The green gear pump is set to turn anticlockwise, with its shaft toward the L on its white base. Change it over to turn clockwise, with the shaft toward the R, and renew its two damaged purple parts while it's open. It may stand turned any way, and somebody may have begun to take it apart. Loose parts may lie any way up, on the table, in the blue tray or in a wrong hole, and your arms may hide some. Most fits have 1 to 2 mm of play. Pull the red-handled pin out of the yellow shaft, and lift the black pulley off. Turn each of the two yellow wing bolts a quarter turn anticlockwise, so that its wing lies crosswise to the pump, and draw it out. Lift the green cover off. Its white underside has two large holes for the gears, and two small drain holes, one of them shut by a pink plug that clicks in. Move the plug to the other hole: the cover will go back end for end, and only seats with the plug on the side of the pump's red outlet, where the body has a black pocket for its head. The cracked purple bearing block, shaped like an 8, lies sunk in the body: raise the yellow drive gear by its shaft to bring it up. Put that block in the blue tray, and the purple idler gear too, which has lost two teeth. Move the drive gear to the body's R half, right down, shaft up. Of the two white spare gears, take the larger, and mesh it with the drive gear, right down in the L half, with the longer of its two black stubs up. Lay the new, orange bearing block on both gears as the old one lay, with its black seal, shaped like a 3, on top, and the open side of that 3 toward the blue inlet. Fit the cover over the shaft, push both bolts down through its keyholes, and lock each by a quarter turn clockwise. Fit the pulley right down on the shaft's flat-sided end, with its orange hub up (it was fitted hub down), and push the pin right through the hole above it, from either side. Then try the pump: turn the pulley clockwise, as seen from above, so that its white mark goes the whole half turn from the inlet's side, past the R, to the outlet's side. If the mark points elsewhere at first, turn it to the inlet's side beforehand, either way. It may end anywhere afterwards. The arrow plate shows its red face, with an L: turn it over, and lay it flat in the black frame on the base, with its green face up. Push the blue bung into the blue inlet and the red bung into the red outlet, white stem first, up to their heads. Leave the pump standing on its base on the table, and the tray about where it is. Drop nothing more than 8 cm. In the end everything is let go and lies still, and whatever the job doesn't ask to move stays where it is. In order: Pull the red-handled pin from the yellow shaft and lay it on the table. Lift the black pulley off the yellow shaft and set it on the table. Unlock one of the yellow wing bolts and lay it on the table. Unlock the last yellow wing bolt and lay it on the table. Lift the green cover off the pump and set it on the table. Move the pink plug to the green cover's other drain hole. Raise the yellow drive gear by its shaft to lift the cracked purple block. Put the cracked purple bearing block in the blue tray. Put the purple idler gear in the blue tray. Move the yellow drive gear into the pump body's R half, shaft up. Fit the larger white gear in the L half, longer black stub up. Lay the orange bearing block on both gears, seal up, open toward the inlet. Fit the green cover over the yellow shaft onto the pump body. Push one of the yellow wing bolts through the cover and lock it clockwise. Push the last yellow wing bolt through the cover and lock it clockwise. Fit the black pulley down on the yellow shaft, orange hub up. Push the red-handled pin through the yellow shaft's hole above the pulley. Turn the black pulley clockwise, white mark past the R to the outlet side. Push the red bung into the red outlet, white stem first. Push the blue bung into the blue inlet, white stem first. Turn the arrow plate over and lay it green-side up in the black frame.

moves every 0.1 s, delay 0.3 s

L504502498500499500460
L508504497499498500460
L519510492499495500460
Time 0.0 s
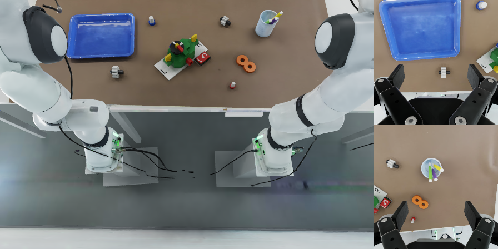C572 R610662458500600499599500485088e608612341 L410657452502600494600498498089e404613339

L531516487498492499469
L540521483498490499486
L546522480498489499492
L546521478499489498500
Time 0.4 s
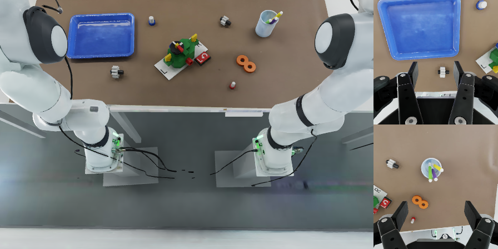C572 R610662458500600499599500485088e608612341 L411659452502600493600498500051e404613339

L545520475500489498500
L544519474500489498500
L544520473500488498500
L532514478500491499500
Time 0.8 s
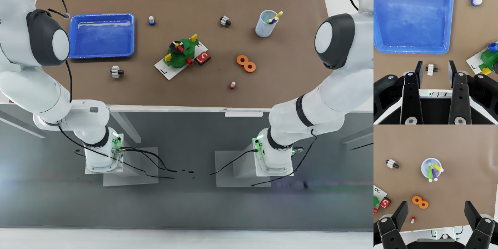C572 R610662458500600499599500485088e608612341 L425666448503599489599498511039e406613338

L532514478500491499500
L534515478500490498500
L540518477500489498500
L532513480501491498500
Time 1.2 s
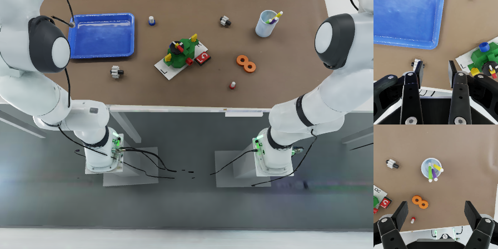C572 R610662458500600499599500485088e608612341 L435672443504599487598499519039e407612335

L533514479500491498500
L535515478500490498500
L540517477500489498500
L531513480500491498500
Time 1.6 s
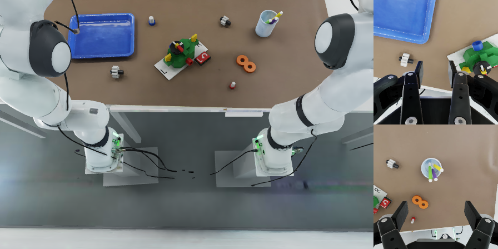C572 R610662458500600499599500485088e608612341 L444677439506599485596499528039e408612333

L532514479500491498500
L534514479500490498500
L539517477500488498500
L531512480501491499500
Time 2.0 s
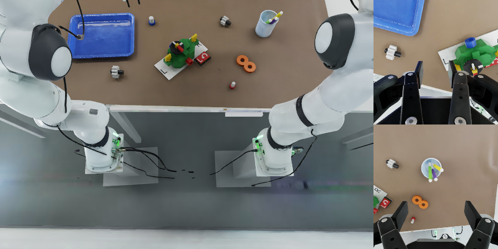C572 R610662458500600499599500485088e608612341 L454682435507598484594499535039e409612332

L532513479500491499500
L534514478500490498500
L539517477499488498500
L530513481500491498500
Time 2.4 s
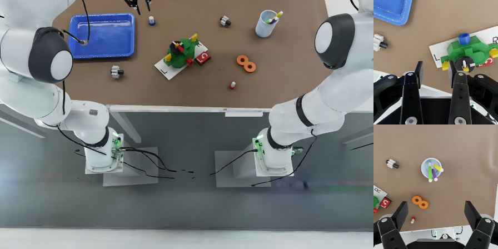C572 R610662458500600499599500485088e608612341 L463687430509598483590500543039e410612331

L531514481500491498500
L534515481500490498500
L540518479499488498500
L532514482499491498500
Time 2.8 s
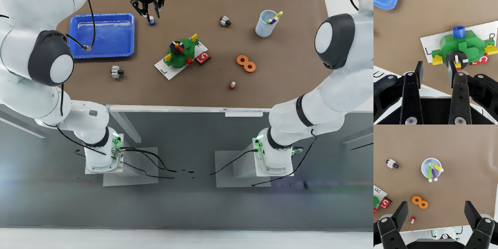C572 R610662458500600499599500485088e608612341 L472692426511598482586500550039e411612331

L533515482499491498500
L534516484498491498500
L536517484498490497500
L533516486498491497500
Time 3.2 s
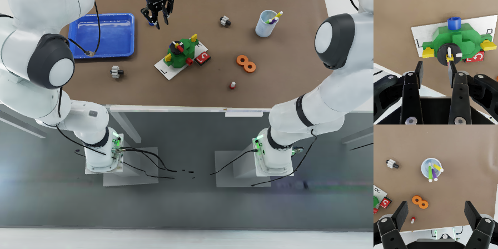C572 R610662458500600499599500485088e608612341 L481696421513598482582500557039e412612330

L528517489498493498500
L523517491499494498500
L520516492499495498500
L518514492499496498500
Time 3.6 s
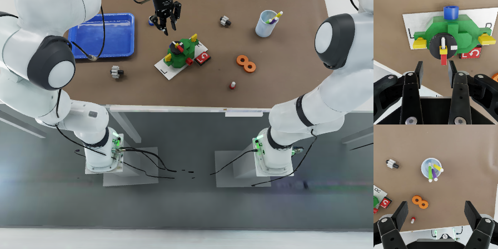C572 R610662458500600499599500485088e608612341 L489700417515597482577500563039e413612331

L517512492499496498500
L516510493499496498500
L514510494499497498500
L512510494499497498500
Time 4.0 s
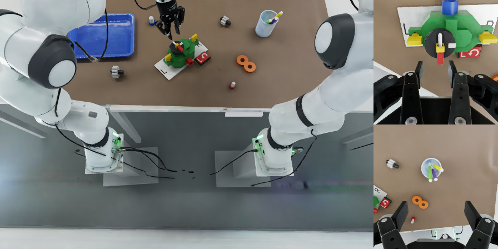C572 R610662458500600499599500485088e608612341 L492704416515597481576501565039e414612332

L511511494499498498500
L510509495500498498500
L510507495500498498500
L509504495500498498500
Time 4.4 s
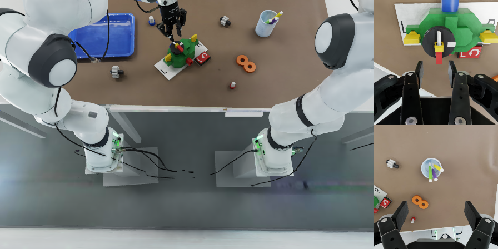C572 R610662458500600499599500485088e608612341 L493707415515597481575501566039e414613333

L509502496
L509502496500498498500
L509502496500498498500
L509502496499498498500
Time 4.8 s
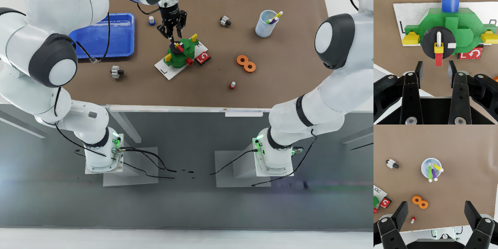C572 R610662458500600499599500485088e608612341 L493708415515597481575501566039e414613333

L509502496
L509502495
L509502496
L509502496
L508502496
L508502496
L509501496
L509501496
L509501496
L508501496
L508501496
L507502496
L506502497
L506502497
L506502498
L506502498
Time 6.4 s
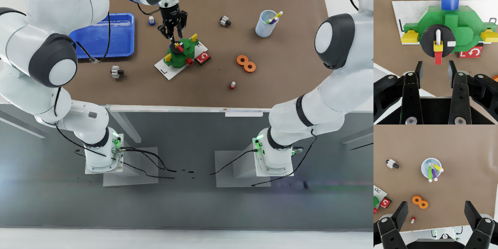C572 R610662458500600499599500485088e608612341 L494708415516597481575501566039e414613333

L504502498
L503501499
L503501499
L503501499
L503501499
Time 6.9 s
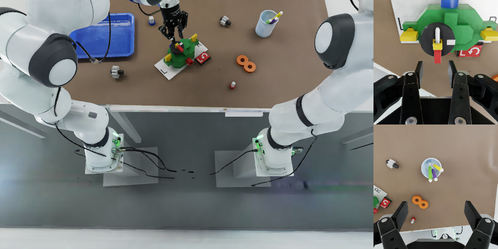C572 R610662458500600499599500485088e608612341 L495708414517597481574501567039e414613333

L503501499
L502501499
hold
hold
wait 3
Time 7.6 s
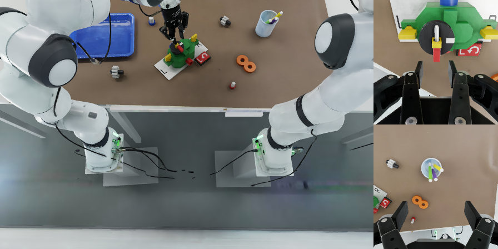C572 R610662458500600499599500485088e608612341 L496708414517597481574500567039e414613333

hold
hold
hold
hold
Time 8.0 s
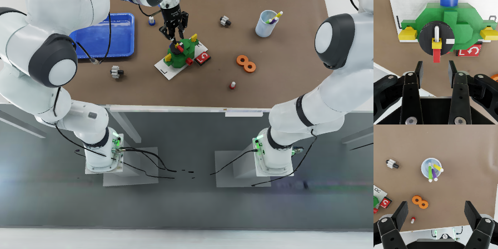C572 R610662458500600499599500485088e608612341 L496708414517597481574500567039e414613333

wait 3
L501505500
L503510499
L504516498
L505520497
L505520497
L505516498
L504513498
L504511498
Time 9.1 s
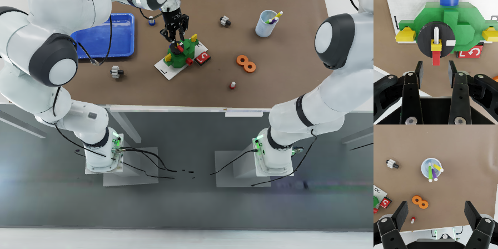C572 R610662458500600499599500485088e608612341 L496712413518597481574500567039e415613334

L504510498
L503508498
L503508498
L503509498
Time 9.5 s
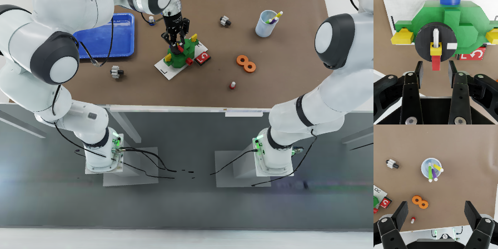C572 R610662458500600499599500485088e608612341 L497716413518596481574500567039e415613336

L503507499
L503505499
L503503499
L503501500
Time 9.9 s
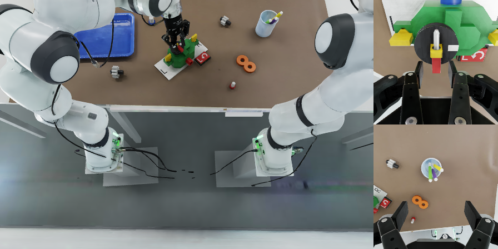C572 R610662458500600499599500485088e608612341 L497719412518597481574500567039e415613336

L503501500
L503501500
L503501500
L503501499
L502501500
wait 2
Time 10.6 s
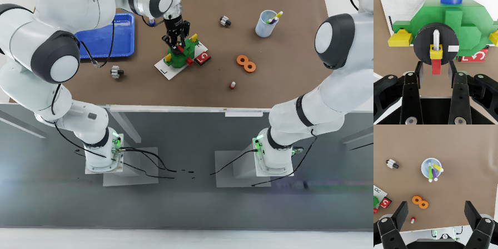C572 R610662458500600499599500485088e608612341 L498719412518596481574500567039e415613336

L499501502
L499501502
hold
L499500502
L499499502
L499499501
hold
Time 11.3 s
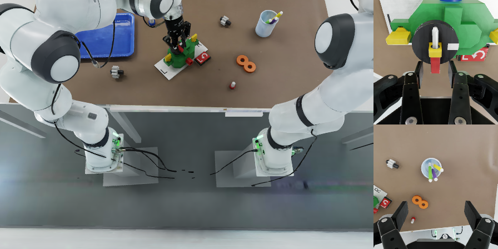C572 R610662458500600499599500485088e608612341 L498720412518596480574500567039e416613337

hold
L499499501501500501461
L499499501501500501461
L499499501501500501462
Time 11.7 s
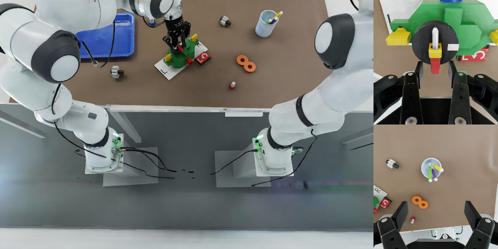C572 R610662458500600499599500485088e608612341 L498720412518596480574500567039e416613337

L498499502501500501480
L498499502501500501488
L498499502501500501488
L498499502501501501488
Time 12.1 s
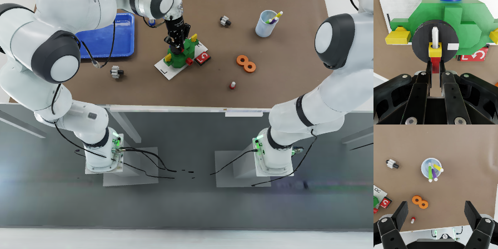C572 R610662458500600499599500485088e608612341 L499720412518596481574500568013e416613337

L498499502
L498499502
L498499502
L498499502
L498499501
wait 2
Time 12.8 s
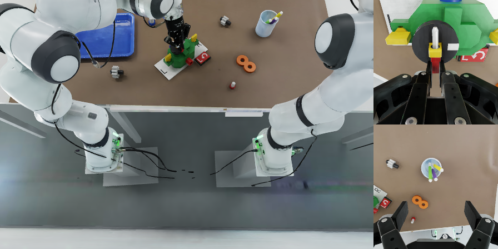C572 R610662458500600499599500485088e608612341 L498720412517597481574500567012e416613337

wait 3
L501499499
L502500498
L505500495
L508501493
L514501486
L519501481
L525498475
L528495471
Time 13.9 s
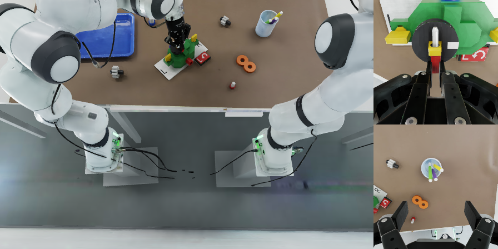C572 R610662458500600499599500485088e608612341 L499720411516597481574500567012e416613337

L512482484500503499490
L494468498500506499490
L475469512500509499490
L461475519500511499490
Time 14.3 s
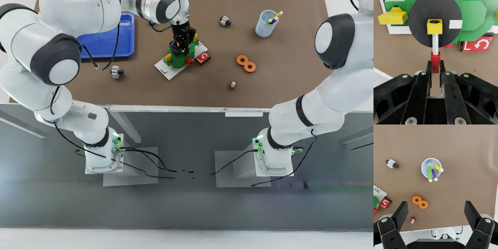C572 R610662458500600499599500485088e608612341 L506719405516597481575501566012e416613336

L455484523500513499490
L463491515499511499490
L466497514499511500490
L466501514499512500490
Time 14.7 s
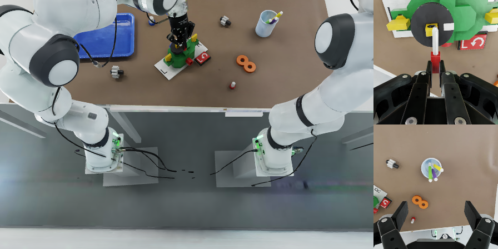C572 R610662458500600499599500485088e608612341 L498712411515597481580500560012e415613335

L463503517499514500490
L470503514498512499490
L471507516498512499490
L471511517498512499490
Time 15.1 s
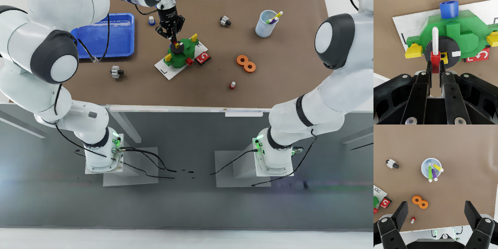C572 R610662458500600499599500485088e608612341 L488713418512597480585500552012e414613336

L468515520497513499490
L475513516497511499490
L475516517497511499490
L475518518497512499490
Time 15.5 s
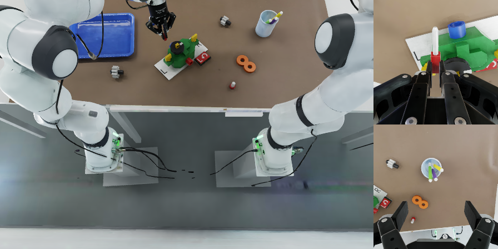C572 R610662458500600499599500485088e608612341 L477715424510597480590500544012e413613338

L472521521497513499490
L478518517497511498490
L479523517497510498490
L480528517498510498490
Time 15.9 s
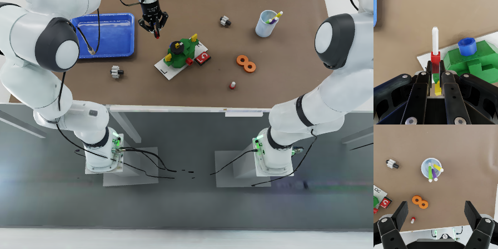C572 R610662458500600499599500485088e608612341 L468720430507597478594501535012e412614343

L478533519499510498490
L484527515499508498490
L490531511499506498490
L496532507499505498490
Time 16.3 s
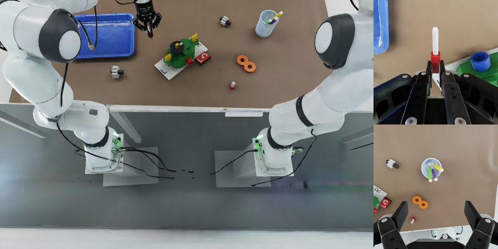C572 R610662458500600499599500485088e608612341 L462726435506597476596501529012e412616348

L499532505499505499490
L500531502499504499490
L500527500499503499490
L501523499500503498490
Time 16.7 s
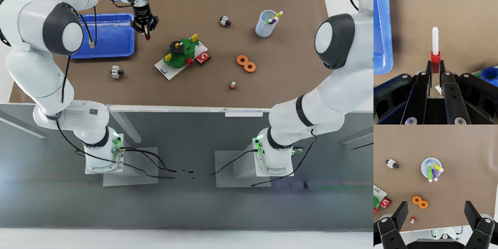C572 R610662458500600499599500485088e608612341 L458736438505597476597501524012e411618355

L500517498500503499490
L500514497500503499490
L499512497
L500511497
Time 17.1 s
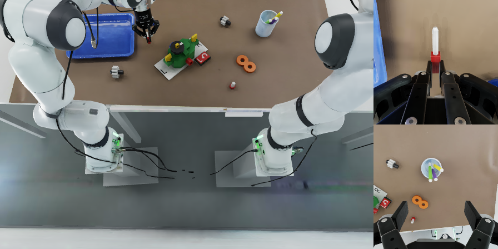C572 R610662458500600499599500485088e608612341 L458742439506597475597501524012e411620359

L500512497
L500513497
L500512497
L500512497
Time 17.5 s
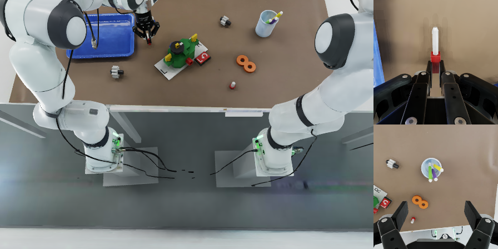C572 R610662458500600499599500485088e608612341 L458744439505597475597501524012e411621360

L500509497
L500507497
L500505497
L500505497
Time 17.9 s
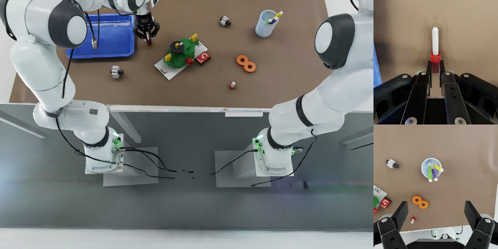C572 R610662458500600499599500485088e608612341 L458746439506597475597501524012e411621361

L500504497
L501503498
L501502498
L501502498
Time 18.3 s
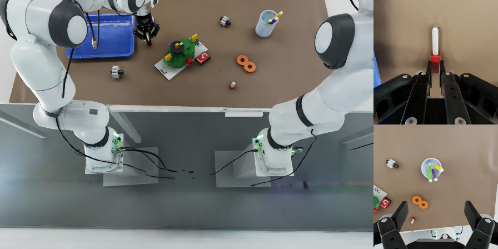C572 R610662458500600499599500485088e608612341 L458747439505597475597500523012e411622361

L501502498
L501502498
L501502498
L501502498
L501502498
L501502498
L501502498
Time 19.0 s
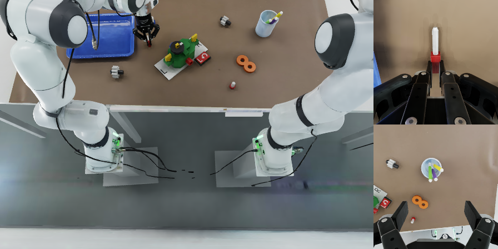C572 R610662458500600499599500485088e608612341 L458747439505597475598500522012e412622361

L501502498
L501502498500500499538
L501502498500500499538
L501502498500500499538
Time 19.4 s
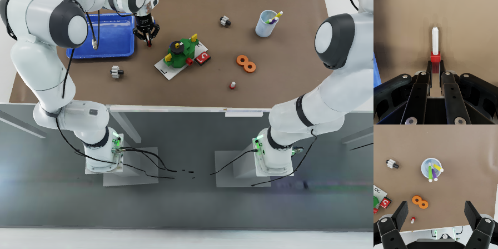C572 R610662458500600499599500485088e608612341 L458747439505597475598500521012e412622361

L502500498500500499525
L502499499500500499512
L503498499
L502498499
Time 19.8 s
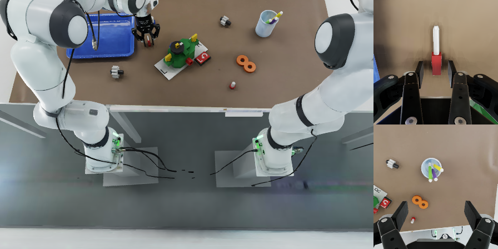C572 R610662458500600499599500485088e608612341 L457748439505597475598500521050e412622361

L502498499
L502498500
L502498500
L502498500
L502497500
L502498499
L502498499
L502498499
L502498500
L502498500
L502498500
L502498500
L502498500
L501498500
L501498500
L500498500
L500498500
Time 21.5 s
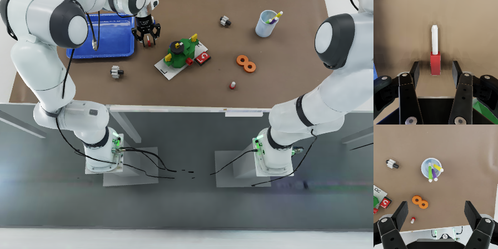C572 R610662458500600499599500485088e608612341 L458748438506597475598500521050e412622361

L500498500
L500493501
L500489502
L499478505
L497468506
L503455502
L510446497
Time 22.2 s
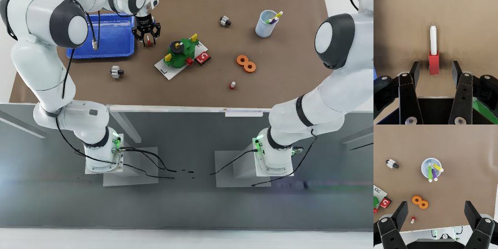C572 R610662458500600499599500485088e608612341 L458748439506597476598499521050e412621361

L521450488499500501539
L529458480499500502539
L534467474499499502537
L526479478498498502523
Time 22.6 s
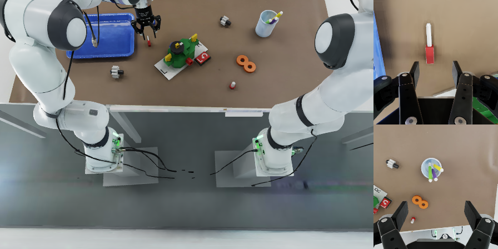C572 R610662458500600499599500485088e608612341 L461735441507597476598498521051e412620357

L525481478498497502510
L525480478498497503500
L530476477498497503500
L524479480499497503500
